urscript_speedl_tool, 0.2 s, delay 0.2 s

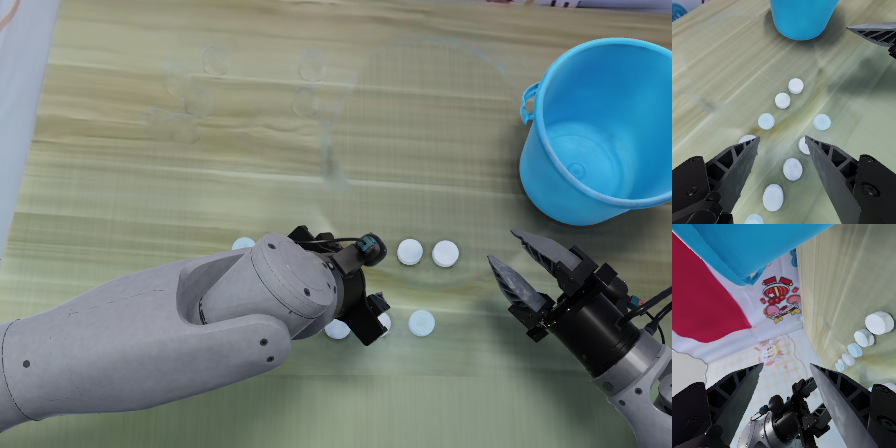R 190 707 178, -69 5 72, -23 93 -28, 53. L 31 769 158, 36 89 28, 62 1 -79, 54. Camera 862, 1 96 28, 100 -1 0

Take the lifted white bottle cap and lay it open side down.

halt
